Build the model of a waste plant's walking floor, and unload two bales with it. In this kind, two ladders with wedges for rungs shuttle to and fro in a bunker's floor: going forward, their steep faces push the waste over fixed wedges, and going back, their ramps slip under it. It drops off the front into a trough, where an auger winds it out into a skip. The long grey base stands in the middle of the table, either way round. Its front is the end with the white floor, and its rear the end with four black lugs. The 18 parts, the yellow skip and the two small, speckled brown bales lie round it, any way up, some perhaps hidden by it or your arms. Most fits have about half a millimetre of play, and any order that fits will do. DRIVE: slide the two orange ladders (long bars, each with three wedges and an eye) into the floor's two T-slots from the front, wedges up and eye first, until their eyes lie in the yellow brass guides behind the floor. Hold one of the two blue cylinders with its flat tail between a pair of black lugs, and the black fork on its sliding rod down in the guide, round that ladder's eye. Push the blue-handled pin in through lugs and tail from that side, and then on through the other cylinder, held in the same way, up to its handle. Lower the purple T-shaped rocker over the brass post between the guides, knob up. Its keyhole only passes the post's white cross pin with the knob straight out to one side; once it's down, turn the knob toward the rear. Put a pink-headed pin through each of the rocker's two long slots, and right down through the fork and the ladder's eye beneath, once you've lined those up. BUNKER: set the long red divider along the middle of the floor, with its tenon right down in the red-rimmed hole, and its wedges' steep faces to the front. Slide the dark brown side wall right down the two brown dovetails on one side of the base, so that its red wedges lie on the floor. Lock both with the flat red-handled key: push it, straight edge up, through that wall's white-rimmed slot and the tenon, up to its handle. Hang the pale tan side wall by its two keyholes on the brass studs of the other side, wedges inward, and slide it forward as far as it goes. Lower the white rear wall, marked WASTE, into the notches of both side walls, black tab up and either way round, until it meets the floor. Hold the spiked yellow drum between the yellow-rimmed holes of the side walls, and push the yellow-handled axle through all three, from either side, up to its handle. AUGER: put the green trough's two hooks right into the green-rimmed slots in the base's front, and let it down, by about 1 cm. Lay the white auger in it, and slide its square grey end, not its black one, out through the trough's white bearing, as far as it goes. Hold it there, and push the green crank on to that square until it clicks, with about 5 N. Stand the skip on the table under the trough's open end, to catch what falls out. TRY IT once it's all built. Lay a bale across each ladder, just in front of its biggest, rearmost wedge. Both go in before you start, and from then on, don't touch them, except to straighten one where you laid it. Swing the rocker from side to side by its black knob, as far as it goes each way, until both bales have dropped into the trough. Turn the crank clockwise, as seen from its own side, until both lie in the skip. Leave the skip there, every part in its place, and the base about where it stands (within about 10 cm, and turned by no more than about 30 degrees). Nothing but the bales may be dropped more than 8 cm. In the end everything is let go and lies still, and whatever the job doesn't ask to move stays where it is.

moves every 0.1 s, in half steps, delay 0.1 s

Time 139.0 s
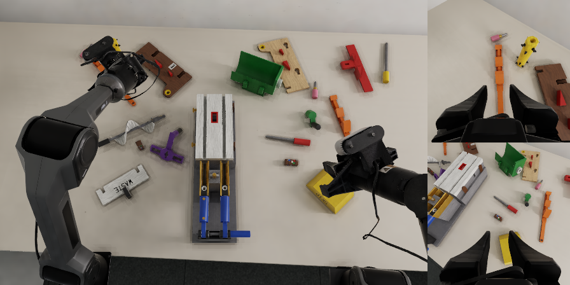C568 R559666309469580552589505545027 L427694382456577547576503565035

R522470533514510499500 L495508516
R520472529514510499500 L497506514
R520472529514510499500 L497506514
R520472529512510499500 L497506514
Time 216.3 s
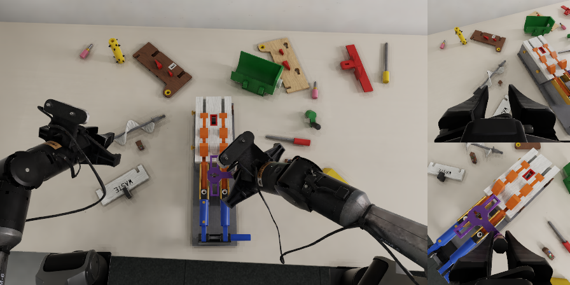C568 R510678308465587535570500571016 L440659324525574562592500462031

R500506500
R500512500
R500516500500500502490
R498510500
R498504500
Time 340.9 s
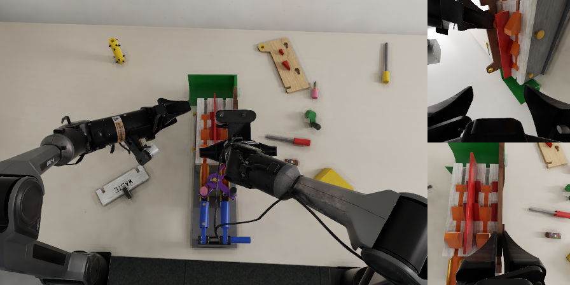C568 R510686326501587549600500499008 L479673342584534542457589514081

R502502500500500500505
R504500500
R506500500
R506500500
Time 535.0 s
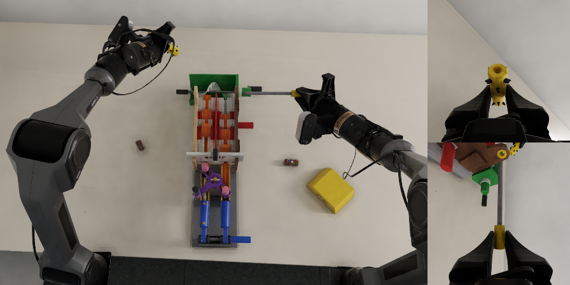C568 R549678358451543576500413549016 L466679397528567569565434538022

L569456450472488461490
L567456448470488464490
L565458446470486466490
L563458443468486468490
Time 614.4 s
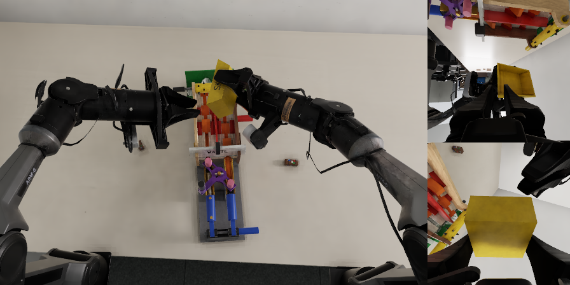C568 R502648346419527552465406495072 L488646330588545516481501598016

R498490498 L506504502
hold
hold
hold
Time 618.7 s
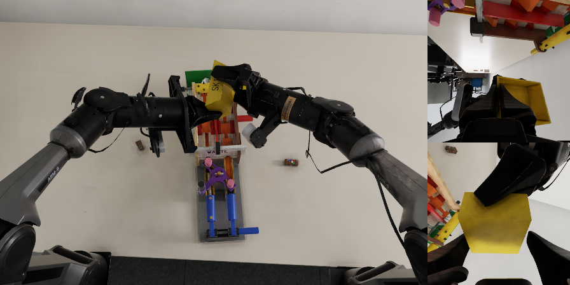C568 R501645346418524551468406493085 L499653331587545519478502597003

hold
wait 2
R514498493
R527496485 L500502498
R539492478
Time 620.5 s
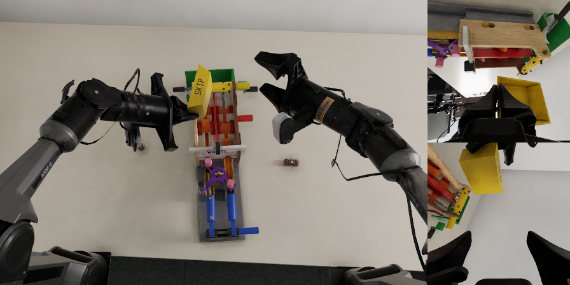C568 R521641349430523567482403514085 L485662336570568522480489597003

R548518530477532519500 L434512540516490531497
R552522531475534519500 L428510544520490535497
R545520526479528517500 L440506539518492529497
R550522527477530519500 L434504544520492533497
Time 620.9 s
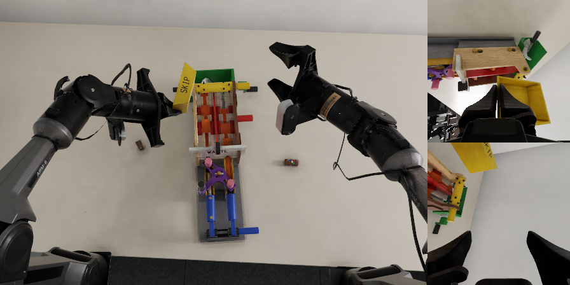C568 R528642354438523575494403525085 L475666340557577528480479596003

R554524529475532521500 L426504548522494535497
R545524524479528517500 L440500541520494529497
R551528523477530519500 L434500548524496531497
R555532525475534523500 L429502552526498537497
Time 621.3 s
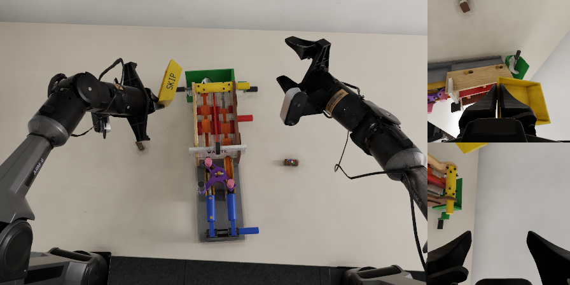C568 R534643357447525581507406533085 L465667345543583535484469594003

R545530520479528519500 L444498545522498529497
R549536519477530521500 L441498549524500531497
R553540521475532523500 L437502553524502535497
R563546521471538528500 L431504560528506541497
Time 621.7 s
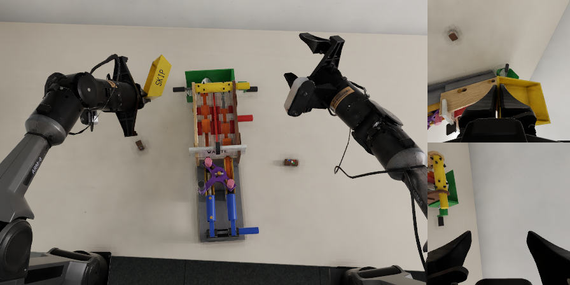C568 R540644361456526586521410539085 L456668350530585543492458590003

R567550520470540530500 L427504564530510544497
R567552516470540530500 L433504566530514544497
R567554512470540532500 L439506563528518545497
R565554509470540532500 L447508563528522545497
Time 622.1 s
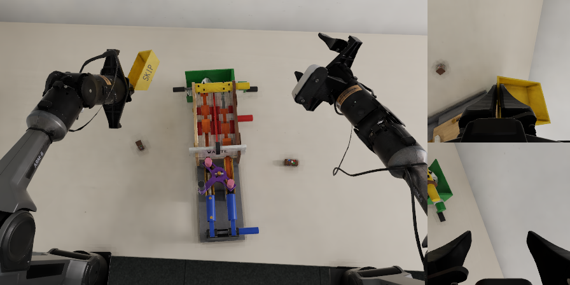C568 R550648363470532590542420543085 L446670358514584552507447584003

R562554507470540532500 L451510561526524543497
R562556503470540532500 L459512558526526543497
R560556501472540532500 L463518554524528541497
R558554497472540532500 L471524552522532541497
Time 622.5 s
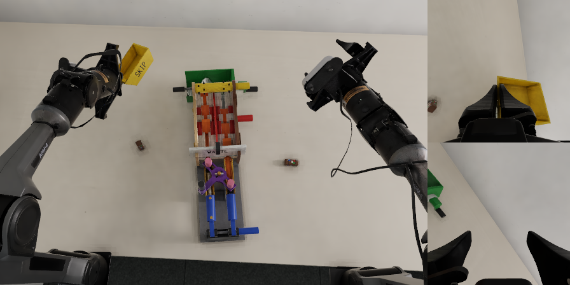C568 R558654364482540590563434542085 L438672366503579561530441575003

R556554495474540531500 L477526549522534539497
R554554491474540531500 L482530547520536537497
R552554489474540533500 L488532545520538537497
R547554485474540533500 L494538540518542535497
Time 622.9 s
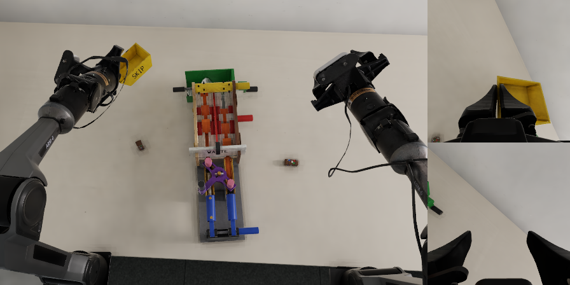C568 R566660363493549587580451534085 L434677372499574568553443563003

R545554484474540533500 L500544536518544531497
R543554482476540531500 L506552530518546529497
R541554480476540531500 L509556526517546525497
R537552478476540531500 L515564517515550521497
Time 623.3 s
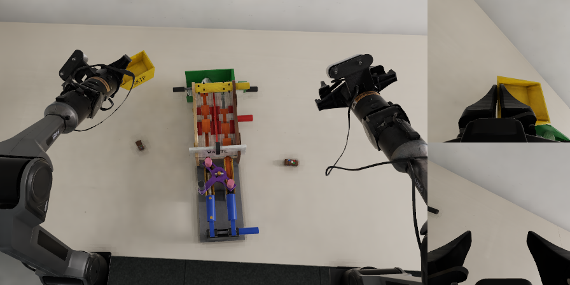C568 R572667361501559581593469521085 L433685377502569572574451545003

R533552476476540531500 L521570509513552517497
R529550474478538531500 L528576495512550507497
R527548475478538531500 L533580484510548499497
R521538479483528523500 L529558484508538498497
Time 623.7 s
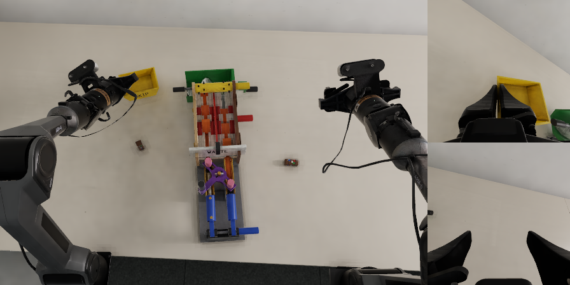C568 R577673357507568573599486504085 L435697378515566574587457522003

R517540477481530523500 L541538488508528496497
R517542473479532525500 L556524491506522494497
R516548469478536529500 L546512496506514494497
R514548465476538531500 L534506496504508494497
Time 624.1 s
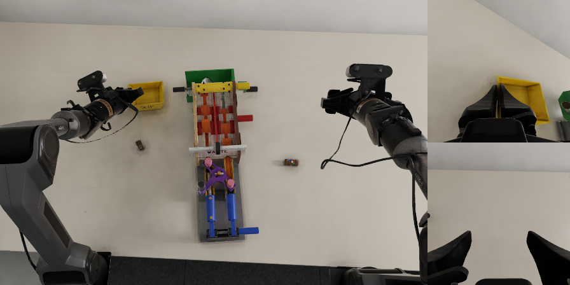C568 R579678353509575566599499488085 L439704376525565572589456509003

R510548463476540531500 L520500497504506494497
R506548462474540533500 L514500497504504494497
R504546462474540531500 L514500497504504494497
R500544462476538531500 L512500497502504496497
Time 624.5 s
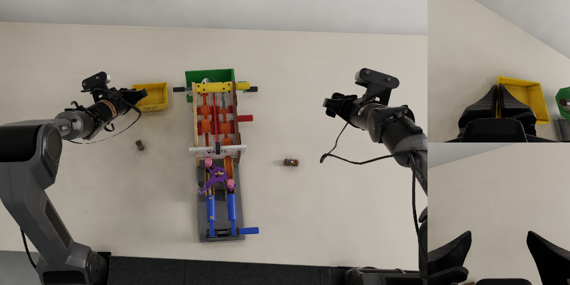C568 R580683348508583555594512467085 L441705376527564572589455507003

R494542460476540533500 L510500499
R494540458474538531500 L506500500
R490540458474538533500 L506500500
R486538459474538531500
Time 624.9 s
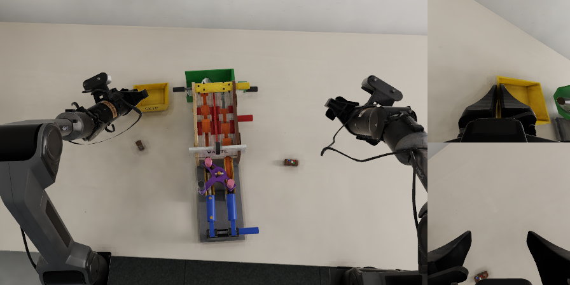C568 R578688343504590544582522447085 L442705376528563572589454506003

R482534459474538533500
R478532459472538532500
R476530459472538532500
R472528459472538534500
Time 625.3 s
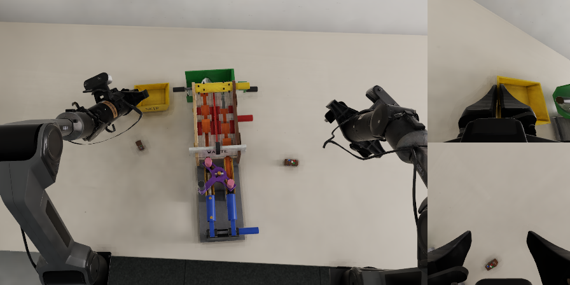C568 R575692337496594533565527429085 L442705376529563572589454505003

R470524462472538534500
R468522462470536534500
R464518464470534534500
R462516464470534534500
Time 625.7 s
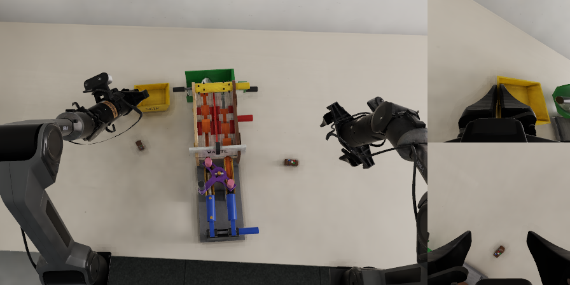C568 R570694332485596522545526415085 L442705376529563572589454505003

R458514466470534534500
R456512466470536534500
R454508468468534534500
R454506470468534536500
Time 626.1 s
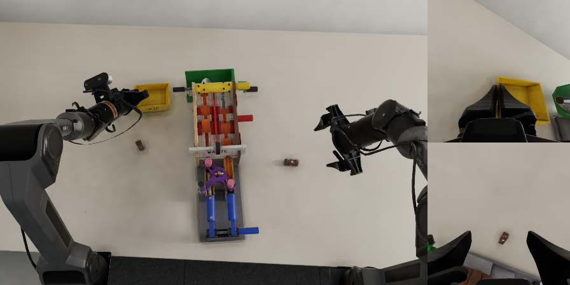C568 R564695329472595514524521405085 L442705376529563572589454505003

R452506472468532536500
R455504476472530532500
R461504480475522525500
R469510482481516519500
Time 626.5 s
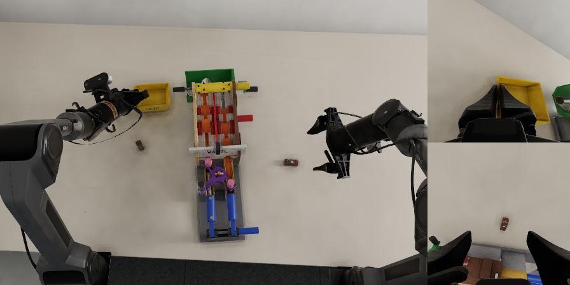C568 R558695326459591508505511401085 L442705376529563572589454505003

R475516483485510513500
R477520485487506511500
R479524483486504509500
R479524481486504509500
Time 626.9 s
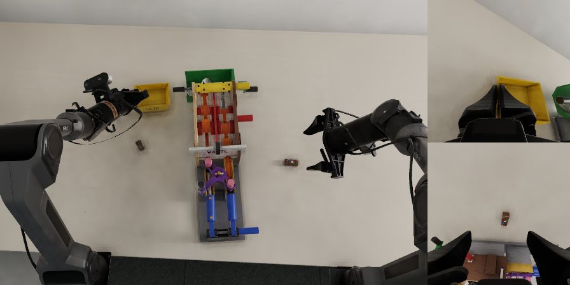C568 R555695326454588507499507400085 L442705376529563572589454505003

R477524481488504507500
R481522483490504507500
R485518485492502504500
R491516484492502502500
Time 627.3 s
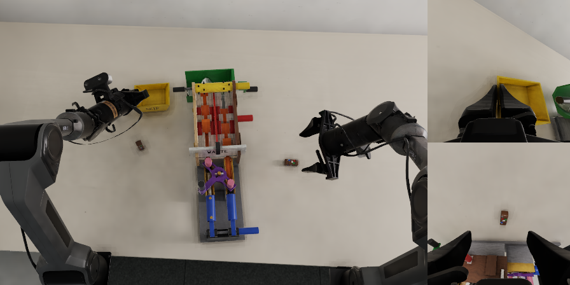C568 R553697326452587506497504400085 L442705376529563572589454505003

R493514484492502502500
R493514484492500502500
R493512484492500502500
R493510486494500502500
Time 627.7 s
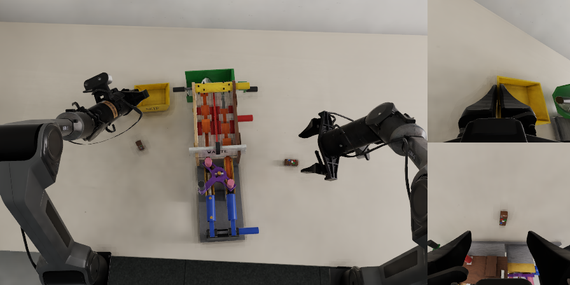C568 R552698325451587505496503400085 L442705376529563572589454505003

R495506490
R498502496
hold
hold
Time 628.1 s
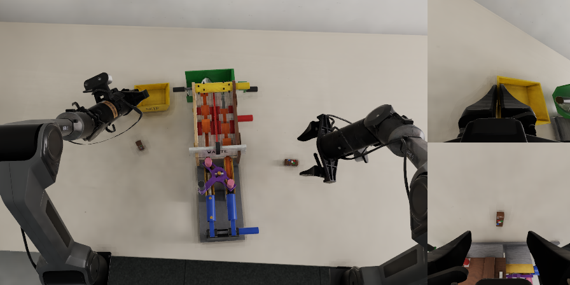C568 R552699324451587503496501400085 L442705376529563572589454505003

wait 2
R494506500500502500460 L508502500500500504497
R490510501498504500460 L520506499498500508497
R488516501498506500460 L524508501498500508497
R488520501500508498480 L522508501500500506497
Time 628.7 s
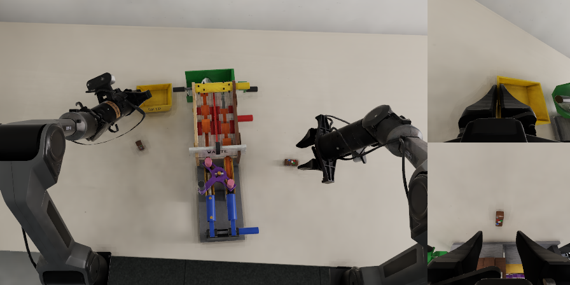C568 R550699324450587503495501400044 L445705375528564572589455505003

R488520501500510498493 L518508503
R488520503500510498500 L518506505
R494514502500508498500 L518504505
R498508502 L518502507
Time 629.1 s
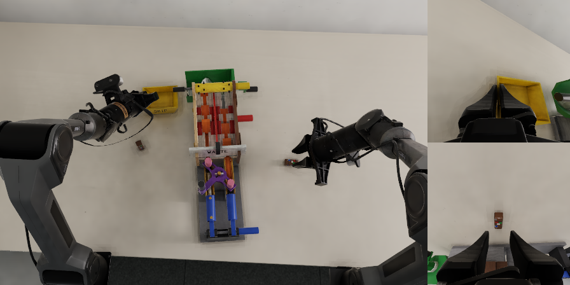C568 R548702324451587504492500400031 L448707375527565571590457505003

R502504502 L512502505
R502502502 L512502505
R502502502 L512504505
R502502502 L514502505
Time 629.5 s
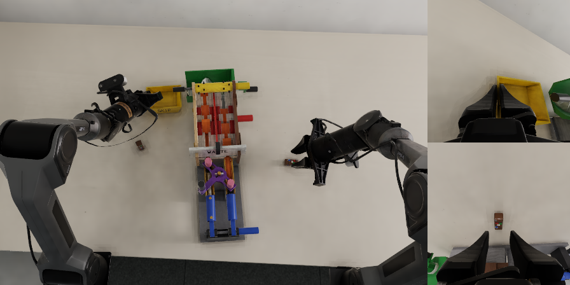C568 R548703324451587505490500400031 L451707375527564572590456505003

L514504503
L508504504
L504504502
hold
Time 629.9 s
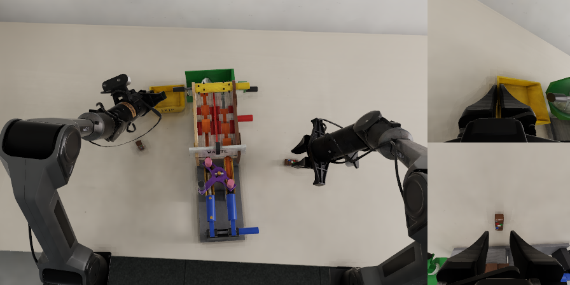C568 R548703324451587505490500401031 L453707376527564572590456505003

hold
L498504502
L498504502
hold
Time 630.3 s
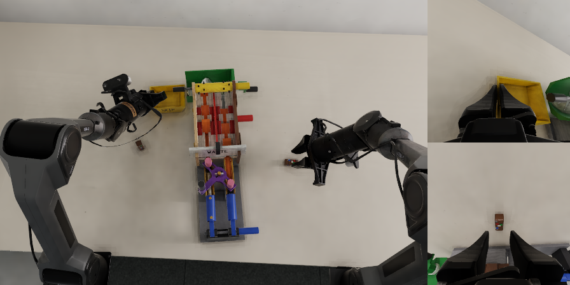C568 R548703324451587505490500401031 L453707376527564572590456505003

hold
hold
hold
R496506500 L504502500
R492514500 L512502499
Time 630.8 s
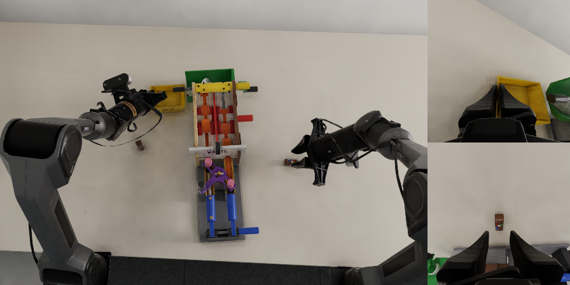C568 R548703324451587505490500401031 L453707376527564572590457505003

R490520503 L518502499
R490522503 L522502499
R492514502 L516502499
R492514500 L516502497
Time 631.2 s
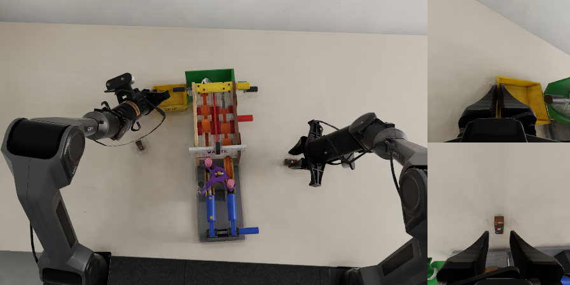C568 R547706324452587505489500401031 L455707376526564572590457505003

R492514500 L516502497
R494514500 L516502497
R494514500 L512502497
R492516502500496500500 L508502498
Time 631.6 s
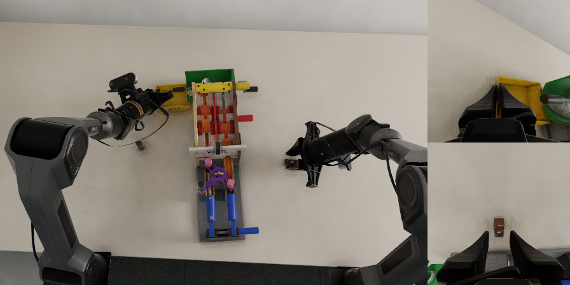C568 R545708324452587505489500401031 L457707377526564572590457505003

R492514502 L504502498
R494510502 L504502498
R498504504 L504502498
R500500504 L504502498
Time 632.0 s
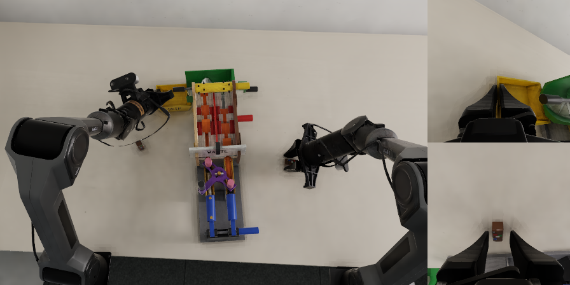C568 R544710324452587504490499401031 L457707377526564572590457505003

L504502498
L502502498
hold
hold
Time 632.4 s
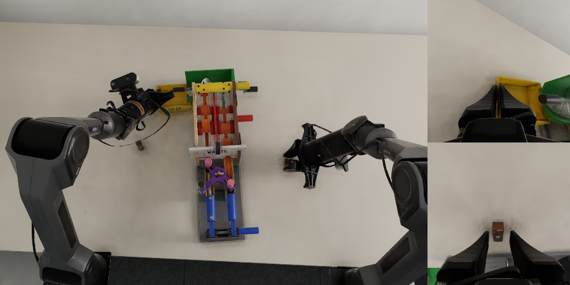C568 R544710324452587504490499400031 L458707377526564572590457505003

hold
hold
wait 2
R498500502500500500474 L500502498500500500514
R498500502500500500474 L500502498500500500513
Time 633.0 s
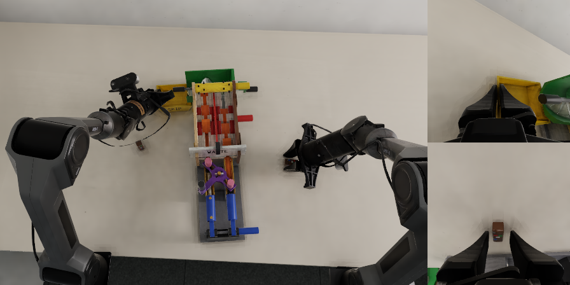C568 R544710324452587504491499400025 L458707377526564572590457505004

R500500502500500500488 L500500498500500500510
R500500500500500500492
R500500500500500500492 L498496500
R500500500500500500492 L498496502
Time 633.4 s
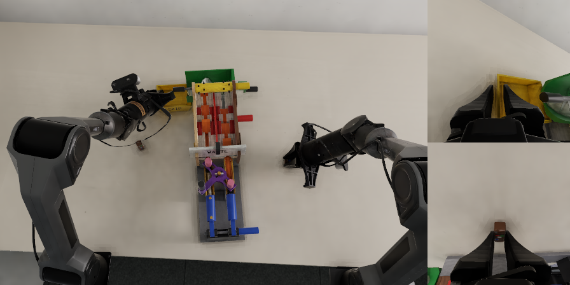C568 R544710324451587504491499400014 L458708376527565572590457505015

L498496500
L498496500
hold
L498496502
L498496502
L500496502
L500496502
L500496502
L500496502
L500496502
hold
R500484500 L495488488500500500516
R500470500 L493482476500500500516
R498456500 L488476469500500500508
R498448496 L486474467
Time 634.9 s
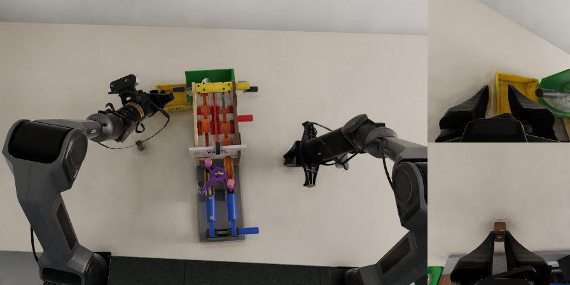C568 R544708325452587505490500401014 L457706374527564572590457505030

R490440503 L484470461500500504500
R482434507500496502490 L482468455500502506500
R469426516502494502490 L477466441501502514500
R457424518502492502490 L472468431501504522500
